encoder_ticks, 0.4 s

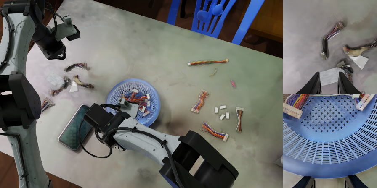R joints 54 104 63 -41 17 61, 239 16 38, 31 -7 -95, -15 -99 3, 36. L joints 7 136 132 -80 11 58, 485 257 117, 13 -17 -98, -79 -62 1, 22. Camera 0 -42 872, 42 2 -91, 4 -100 0
2663,3235,2765,1577,2243,2747,36,2128,3599,3550,1143,2171,2711,22

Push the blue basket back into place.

2649,3240,2775,1579,2233,2728,36,2127,3601,3547,1146,2170,2710,23
